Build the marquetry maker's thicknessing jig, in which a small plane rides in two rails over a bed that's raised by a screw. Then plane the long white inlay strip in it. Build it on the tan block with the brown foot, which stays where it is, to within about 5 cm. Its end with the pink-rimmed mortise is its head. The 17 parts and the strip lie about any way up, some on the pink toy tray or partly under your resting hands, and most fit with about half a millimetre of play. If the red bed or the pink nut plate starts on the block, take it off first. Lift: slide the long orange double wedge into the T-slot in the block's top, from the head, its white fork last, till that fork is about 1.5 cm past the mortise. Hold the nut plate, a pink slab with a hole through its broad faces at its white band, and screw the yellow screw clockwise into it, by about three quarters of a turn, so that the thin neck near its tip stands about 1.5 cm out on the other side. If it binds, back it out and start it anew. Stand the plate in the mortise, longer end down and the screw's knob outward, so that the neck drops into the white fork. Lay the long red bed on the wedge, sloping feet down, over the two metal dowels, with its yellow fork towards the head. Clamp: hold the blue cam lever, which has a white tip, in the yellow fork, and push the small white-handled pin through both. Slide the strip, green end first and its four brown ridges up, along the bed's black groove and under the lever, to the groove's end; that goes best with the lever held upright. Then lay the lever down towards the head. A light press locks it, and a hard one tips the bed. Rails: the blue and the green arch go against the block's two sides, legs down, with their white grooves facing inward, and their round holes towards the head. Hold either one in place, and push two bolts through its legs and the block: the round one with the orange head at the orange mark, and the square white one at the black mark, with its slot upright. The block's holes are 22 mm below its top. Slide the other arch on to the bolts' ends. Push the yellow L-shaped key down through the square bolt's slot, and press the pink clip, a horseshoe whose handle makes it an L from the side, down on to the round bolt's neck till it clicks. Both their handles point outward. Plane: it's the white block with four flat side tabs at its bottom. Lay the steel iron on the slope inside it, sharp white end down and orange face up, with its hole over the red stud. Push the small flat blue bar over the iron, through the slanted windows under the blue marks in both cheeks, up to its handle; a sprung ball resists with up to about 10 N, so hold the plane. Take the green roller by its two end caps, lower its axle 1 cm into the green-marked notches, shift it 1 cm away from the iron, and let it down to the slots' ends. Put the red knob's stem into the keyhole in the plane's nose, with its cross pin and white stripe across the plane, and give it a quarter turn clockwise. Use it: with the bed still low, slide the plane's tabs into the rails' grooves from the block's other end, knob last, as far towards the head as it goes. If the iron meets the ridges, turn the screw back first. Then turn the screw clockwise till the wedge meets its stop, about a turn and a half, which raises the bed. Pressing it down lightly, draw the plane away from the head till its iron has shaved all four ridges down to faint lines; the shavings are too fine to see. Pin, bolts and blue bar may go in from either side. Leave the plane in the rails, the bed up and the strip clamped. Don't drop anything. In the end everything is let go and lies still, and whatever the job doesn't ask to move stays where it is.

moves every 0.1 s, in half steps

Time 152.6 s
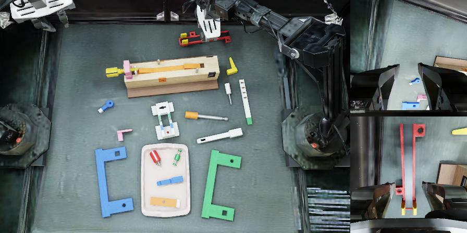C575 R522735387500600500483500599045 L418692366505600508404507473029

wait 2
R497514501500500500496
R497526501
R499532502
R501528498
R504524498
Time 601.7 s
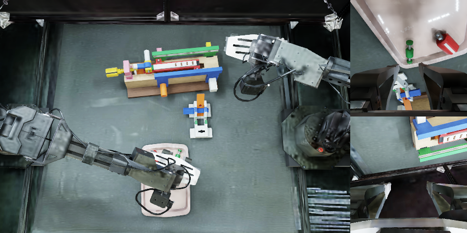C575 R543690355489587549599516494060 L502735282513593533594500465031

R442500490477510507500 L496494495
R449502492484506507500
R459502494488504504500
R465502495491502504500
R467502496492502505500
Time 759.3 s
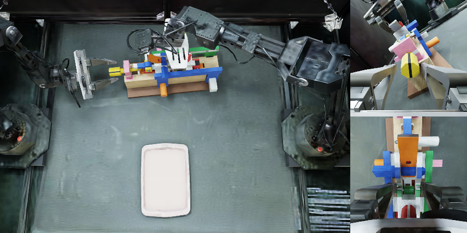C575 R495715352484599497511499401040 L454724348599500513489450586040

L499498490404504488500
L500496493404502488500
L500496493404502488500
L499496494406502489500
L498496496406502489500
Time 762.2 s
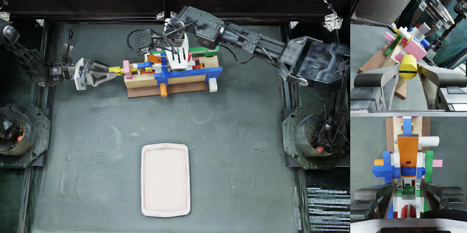C575 R495715352484599497511499401040 L454723347599500512490560579025

L503500499596500512490
L503500499596498512490
L503500499596498512490
L503500499596498512490
L502500497595498514490
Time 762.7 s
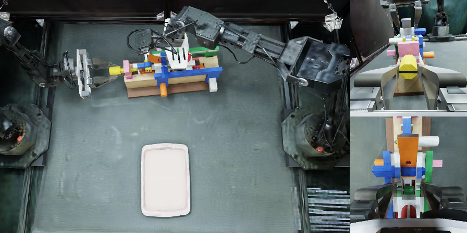C575 R495715352484599497511499401040 L454723347599500512488485598025

L502500497593498513490
L502500497593500513490
L502500497593500513490
L502502497594500511490
L502502497594500511490
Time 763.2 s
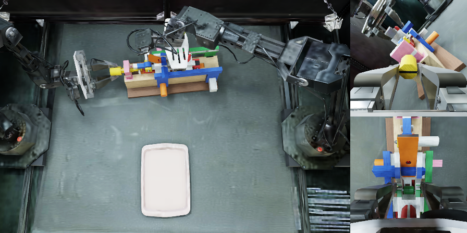C575 R495715352484599497511499401040 L454722348599499512492419558025

L502502497593498513490
L503504495591498512490
L502504497591500512490
L502504497590500513490
L502504497592498514490
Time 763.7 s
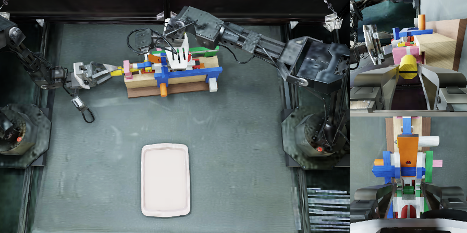C575 R495715352484599497511499401040 L455722348599499512501401483025

L502504497573500512490
L502502497554500508490
L501502498528500503490
L502504497512500503490
L501504498503500502516
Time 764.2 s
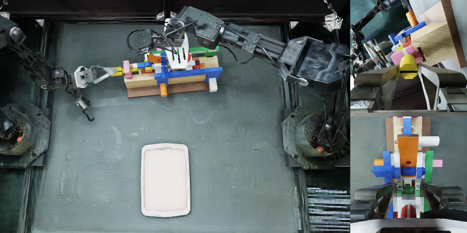C575 R495715352484599497511499401040 L455722348599499512505411454026

L501504498502500501516
L502504497500502500513
L502504497
L501504498
L501504498
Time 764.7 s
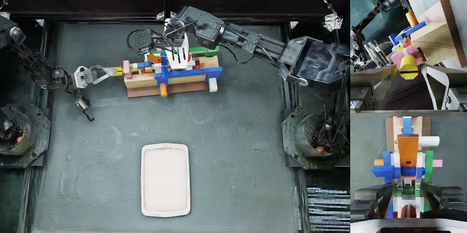C575 R495715352484599497511499401040 L455722347599499512505412453039

L502504501
L502504501488500500500
L502504501478500498500
L501506498457502497500
L501506498442502495500
L501504498436502493500
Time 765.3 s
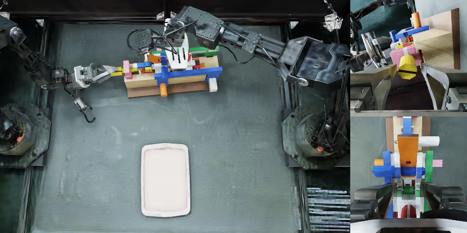C575 R495715352484599497511499401040 L455722348599499512502402478039

L502502497437502492500
L502500497439502493500
L502500497437502492500
L502500497449502495500
L500500496463502496500
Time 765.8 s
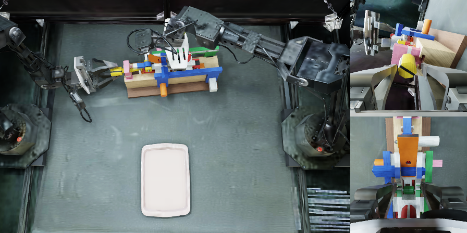C575 R495715352484599497511499401040 L455723348599499512496403522039

L500498496479502499500
L502500497491500499500
L501500494
L501500494
L502502492496502500460
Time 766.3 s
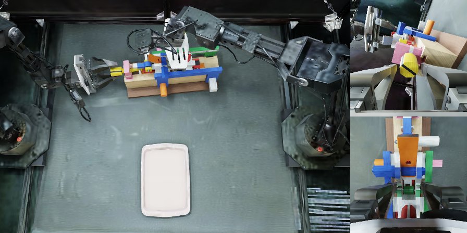C575 R495715352484599497511499401040 L455723349599499513496404527033

L501502491494502501460
L501502494497502501475
L502502492497502501475
L502502492496502500475
L501500494508502502490
L501500494520502503490
L501500494542500507490
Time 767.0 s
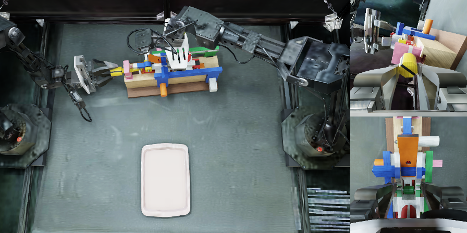C575 R495715352484599497511499401040 L455723349599499513497402519025

L501500494560500509490
L502500492567500509490
L502500492569500510490
L504500490554502508490
L505502489541504506490
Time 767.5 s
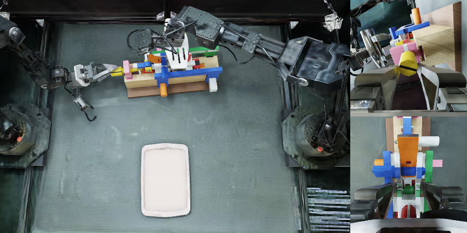C575 R495715352484599497511499401040 L455722349599499515503405470025

L506504487521506504476
L504506486508506502476
L505508484499506502477
L505508484499506502490
L505506484
L505508484
L505508484
L504508486
L505508484498506503490
L505508484498506503490
L504508486497506501490
L504506486
L504508486
L507508485
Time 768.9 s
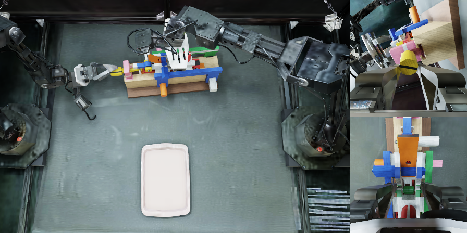C575 R495715352484599497511499401040 L455721350599498514504407464024

L505508484498504503490
L504508486498504503518
L506506487498504503518
L506506487496504502515
L505504489
L503504488
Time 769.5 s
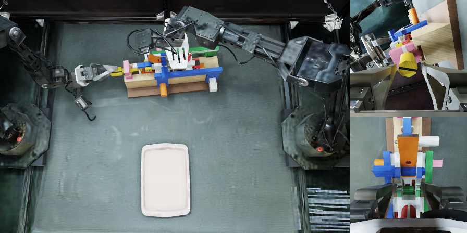C575 R495715352484599497511499401040 L455722349599499514504407463040

L502504489
L504504490
L502504489487504499500
L499504490478504498500
L499504490458504495500
L500504493445502494500
L500506493438502494500
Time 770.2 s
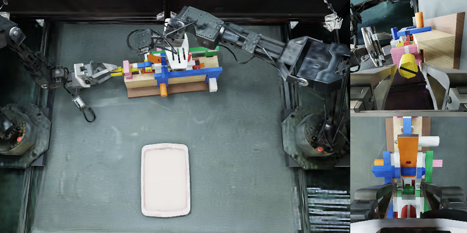C575 R495715352484599497511499401040 L455722348599499513500401488040

L500504493438502494500
L500502493449502495500
L500502493463502496500
L501500494478502498500
L501500494488502500500
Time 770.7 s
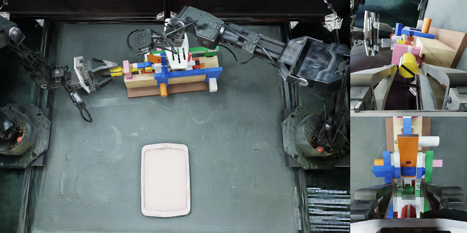C575 R495715352484599497511499401040 L455723348599499513497402518040

L501500494
L501500494
L501500494497502501460
L501500494497502501460
L501500494497502501474
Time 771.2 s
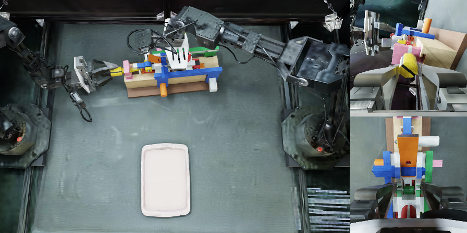C575 R495715352484599497511499401040 L455723348599499513497402518025

L501500494497502501475
L501500494497502501475
L500500496497500501475
L500500496
L501500494
L500500493
L500500493
L501500494
L501500494
L501502494
L501502494
L501500494
L501500494
L501502494
L501502494
L501500494
R504504498 L501500494
R507508500 L501500494
R512506500 L501502494
R518506502 L501502494
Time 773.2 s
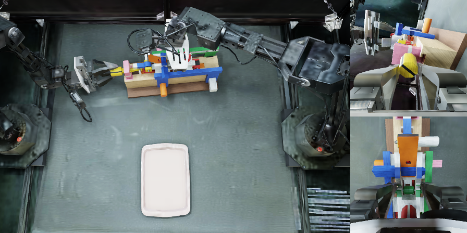C575 R495715352482598498511500401040 L455723348599499513497402518025

R524508503 L500502493
R529508502 L500502493
R533506504 L500502493
R538504507499500494490 L500500496
R540506508497500493490 L501502494
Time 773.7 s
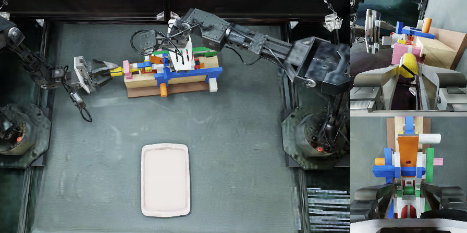C575 R497715352480598498512500401040 L455723348599500513497402518025

R540504508499500494490 L500500496
R539506510499500494490 L500500496
R540506508497500493490 L500500496
R540506508497500493490 L500500496
R541506509498502492490 L500500496
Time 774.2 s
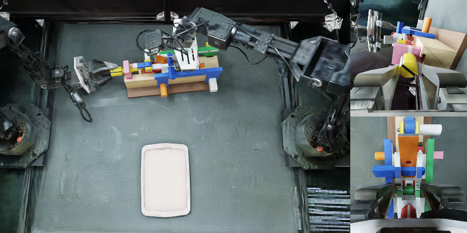C575 R501715352480598498512500401040 L455723348599500513497402518025

R541504509500502493490 L500500496
R541506509499502494490 L500500496
R540504508 L500500496
R541506509499500494490 L500500496
R540504511499500494490 L500500496
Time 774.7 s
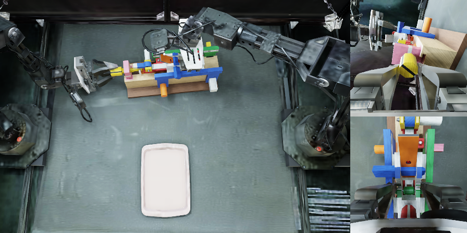C575 R505715353481598498512500401040 L455723348599500513497402519025

R541506509497502493490 L500500496
R540506508497502493490
R539504510499502494490
R540504508
R541506509499502494490
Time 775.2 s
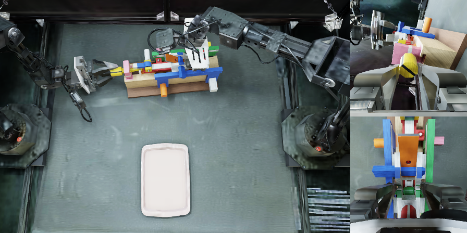C575 R508715353481598498512500401040 L455723348599500513497402519025

R541506509499502494490
R539504510
R532506508497500493490
R534506507497500493490
R537506509499502494490
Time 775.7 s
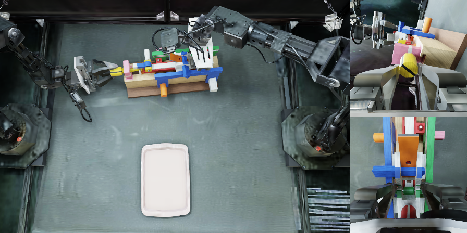C575 R511715354481598498513500401040 L455723348599500513497402519025

R535506508499502494490
R535506508499502494490
R535506508497500493490
R532506508497502493490
R529506506497502493490
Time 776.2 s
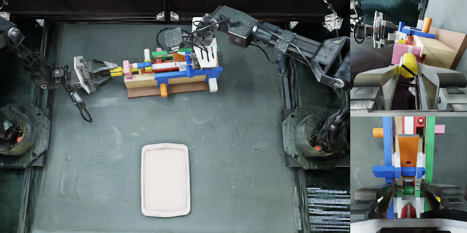C575 R514715354481598498512500401040 L455723348599500513497402519025

R526506507
R525506506
R524506507
R524506507
R525506506
R525506506
R525506506
R525506506
R525506506
R518504504
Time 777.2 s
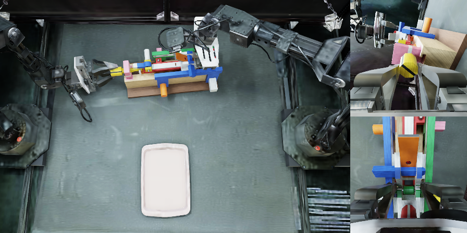C575 R515715354482598498513500401040 L455723348599500513497402519025

R513504506
R512506503
R510504504
R510504504
R510504504
R507506504
R508506502
R508506502
R508506502
R505504503
R505504503
R505504503
R505504503
R503502502
R499498502
hold
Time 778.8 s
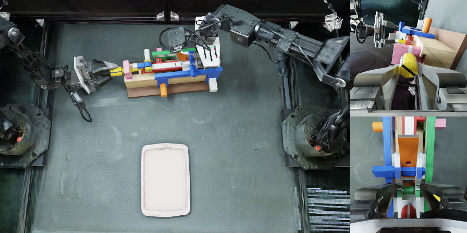C575 R517715355483599497513499401040 L455723348599500513497402519025

hold
hold
R496502502
R494500501
R494500501
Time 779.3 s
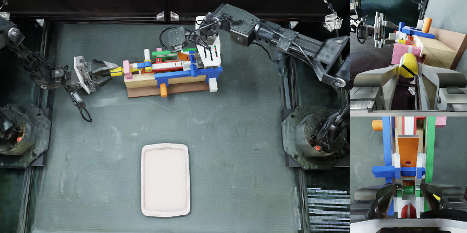C575 R517715355484599497512499401040 L455723348599500513497402520025

R494502501
R494502501
R494502501
R494502501
R494502501
R496502500
R496500500
hold
R498502499502500501515
R498502499502500501515
R497500498501500503513
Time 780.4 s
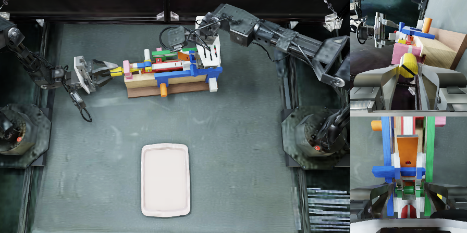C575 R517715355484599497511499401051 L455723348599500513497402520025

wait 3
R498476499
R500454500
R502430501
R497412501502502504500
R488410497500516504500
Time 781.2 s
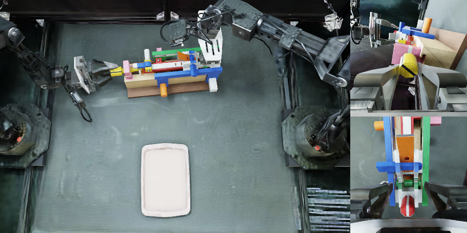C575 R518708355487599495508496400053 L455723348599500513497402520025

R484420492498530503500
R482430491498538503500
R481436488499538502500
R479442485497538501500
R477448484497538501500
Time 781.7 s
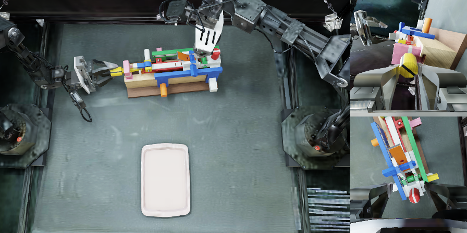C575 R517697356488599496474493404053 L455723348599500513497402520025

R477454484497538501500
R478458482497536501500
R480460483497538501500
R480462483496538500500
R480462483496538500500
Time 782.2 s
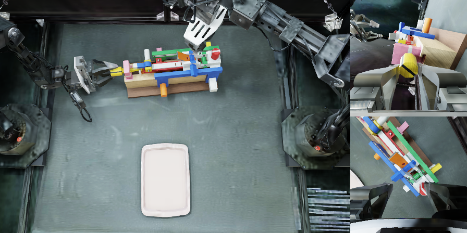C575 R515691355489599496441491420053 L455723348599500513497402520025

R480464483496536500500
R478466482497536501500
R478468482498538499500
R480468483498538499500
R481468481498538499500
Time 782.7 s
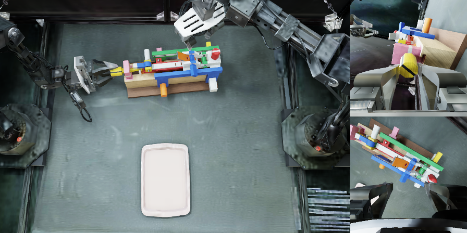C575 R513686353491600496417491445053 L455723348599500513497402520025

R482470484500538500500
R480470483500538500500
R480472483500536500500
R481474481498536499500
R483476482498538499500
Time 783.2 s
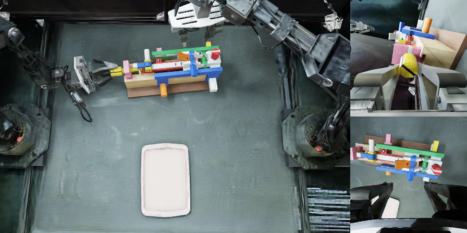C575 R511682352494600497403493478053 L455723348599500513497402520025

R482476484500538500500
R480480483500538500500
R482482484500538500500
R482482484500538500500
R481482486500538500500
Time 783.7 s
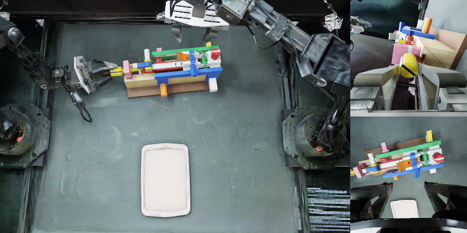C575 R508681351495600497401496514053 L455723348599500513497402520025

R481486486500538500500
R481488486500538500500
R481490486502538501467
R479492485501538498467
R478494486501538498479
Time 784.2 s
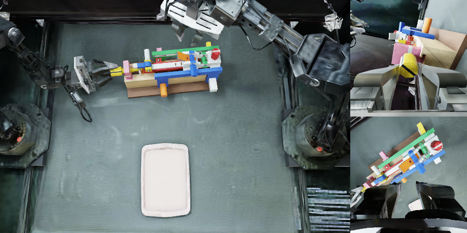C575 R505681351497600497412498548022 L455723348599500513497402520025

R478496486503538499500
R478500486502538501500
R478504486502538501500
R474510489502538501500
R473512490503538499500
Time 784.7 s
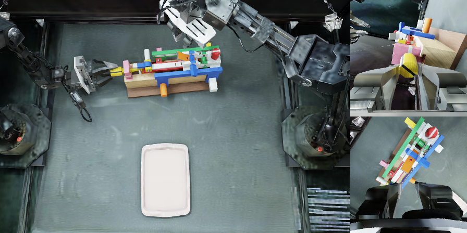C575 R502685351499600498435501576020 L455723348599500513497402520025

R471518489503538499500
R470524491502538501500
R468532492503538502500
R469542493503538499500
R470558491501534498500
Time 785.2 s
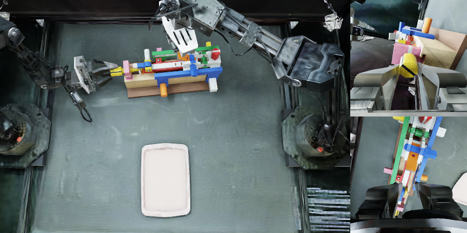C575 R497693352500600499465501594020 L455723348599500513497402520025

R470566488501532498500
R477554488503522499500
R481550486503516499500
R484548488502512501500
R485546486502508501500
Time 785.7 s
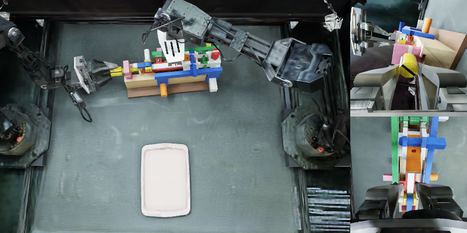C575 R493707353501600499484501599020 L455723348599500513497402520025

R488538485502506501500
R489530484502504501500
R489514484
R491508485 L500502496
R492508486502498501500
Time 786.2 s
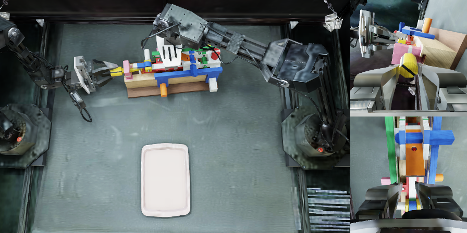C575 R492714354501600499489501599020 L455723348599500513497402520025

R493510484
R493510484500498500500
R493510484
R493510484502498501500
R493504484
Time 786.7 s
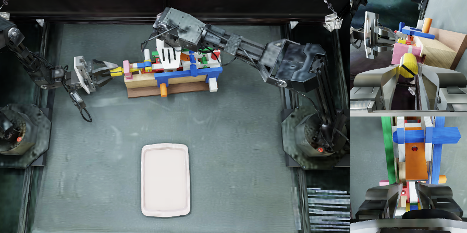C575 R492718354501600499491501600020 L455723348599500513497402520025

R494498482
R494494482
R494492482
R494490482
R493490484
R493490484
R494490482
R494490482
R493490484
R493490484
R494490482
R494490482
R493490484
R493490484
R494490482
R494490482
R493490484
R493490484
R493490484
R494490482
R494490482
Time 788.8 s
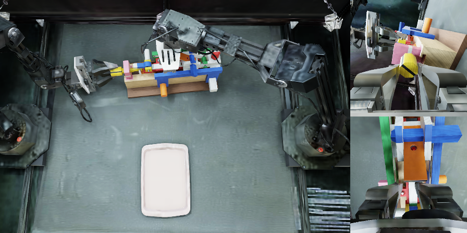C575 R491718353501600500491500600020 L455723348599500513497402520025

R495492485
R497492489
R496490491
R496490491
R496490491
R496490491
R495488492
R495488492
R497490493
R499490494
R497490493
R497488493
R496488495
R497488493
R499490494
R496488495
R497488493
R496488495
R496488495
R497488493
R497488493
R497488493
R496488495
R497488493
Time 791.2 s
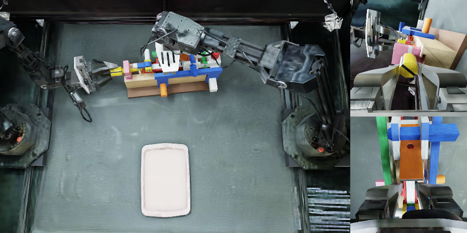C575 R491719352501600500490500599020 L455723348599500513497402520025

R498488496
R498488496
R498488496
R498488496
R498488496
R498494496
R498500496501500503500
R497504498
R497506498
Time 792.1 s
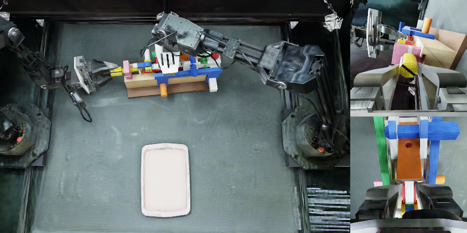C575 R491720352501600500490500599020 L455723348599500513497402520025

R498504496
hold
hold
hold
hold
hold
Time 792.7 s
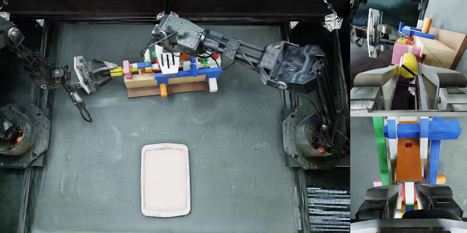C575 R491720351500600500490500599020 L455723348599500513497402520025

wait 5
R500496504
R500496504
R501498506
R503496507
R503496511
R503500511
R502500508
R502502508
R502506508
R504506509
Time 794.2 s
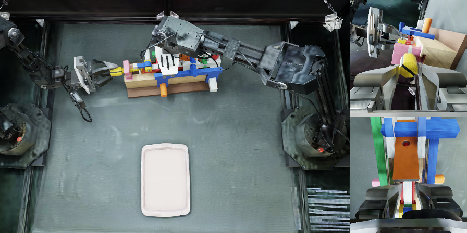C575 R490721351500600500489500599020 L455723348599500513497402520025

R504504509
R504506509
R502504508
R503506507
R504506509
R504504509
R504504509
R502504508
R504504509
R503506507
R504504509
R504504509
R502498508
R502492504
R501486503
R499480502
